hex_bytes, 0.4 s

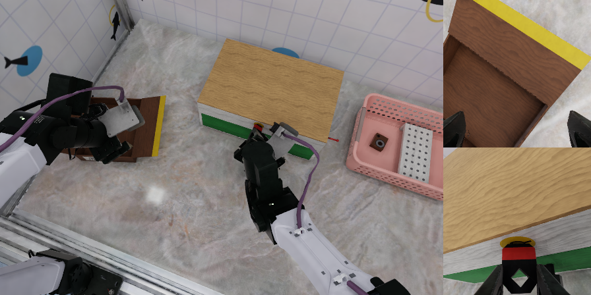R 86 636 297, 4 44 90, 80 53 -29, 23. L -244 612 289, 21 89 40, 52 25 -82, 72. Camera 753, 0 92 38, 100 0 0

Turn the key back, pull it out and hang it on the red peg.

8037E48006427FC516E7B8027F37F48108067F838F
